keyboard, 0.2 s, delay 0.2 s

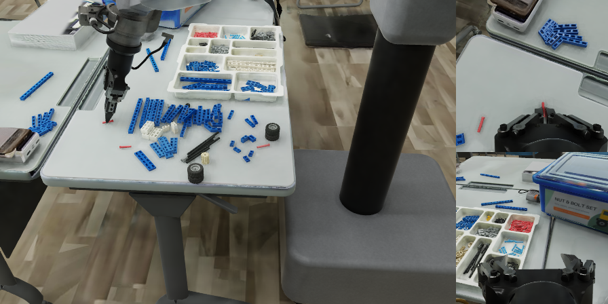R 121 446 1263, -79 60 -14, -17 1 99, 88. L -266 558 782, -32 94 -11, -33 0 94, 3. Camera 568, 0 64 77, 100 0 0

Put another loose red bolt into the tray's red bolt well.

L> d1 r21 w1 x3
